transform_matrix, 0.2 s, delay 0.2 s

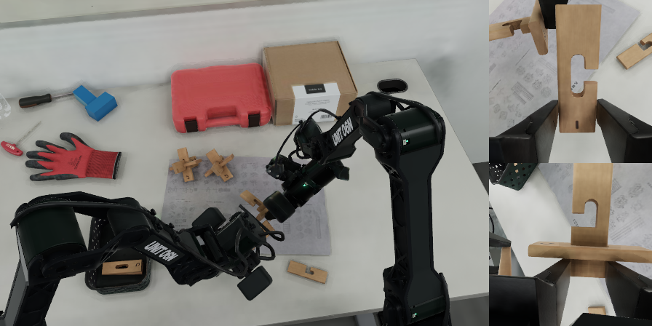R 285 -130 124, -13 59 -79, 65 -55 -52, 28. L 205 -57 134, 44 -38 -81, -82 -55 -19, 28. Camera -136 -28 949, 56 -5 -83, -9 -100 0
right matrix: 0.746 0.653 -0.131 0.285 0.586 -0.552 0.593 -0.130 0.315 -0.519 -0.795 0.124; gripper: 0.028
left matrix: 0.371 -0.816 0.444 0.205 -0.745 -0.547 -0.382 -0.057 0.555 -0.189 -0.810 0.134; gripper: 0.028

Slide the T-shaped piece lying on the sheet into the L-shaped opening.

right matrix: 0.746 0.652 -0.131 0.285 0.586 -0.552 0.593 -0.130 0.315 -0.519 -0.795 0.124; gripper: 0.000
left matrix: 0.403 -0.737 0.543 0.220 -0.607 -0.659 -0.444 -0.060 0.685 -0.151 -0.713 0.152; gripper: 0.000
